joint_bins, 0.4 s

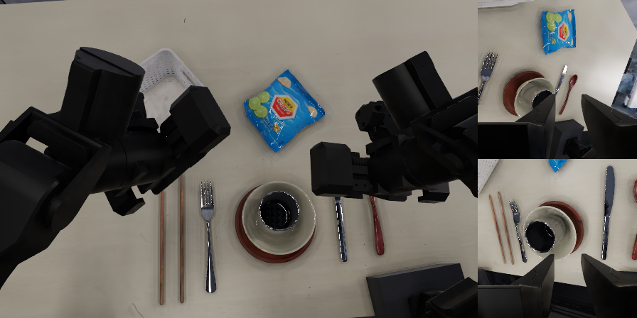R joints 18 74 62 -69 -17 30, 208 -175 211, 6 33 -94, -16 -93 -33, 24. L joints -37 89 87 -55 19 -62, 274 21 272, 21 -58 -79, 26 -74 62, 23. Camera 122 -5 769, 26 -4 -96, -17 -99 0

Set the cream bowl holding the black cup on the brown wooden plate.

127 128 130 126 127 128 72 128 128 128 128 128 128 69
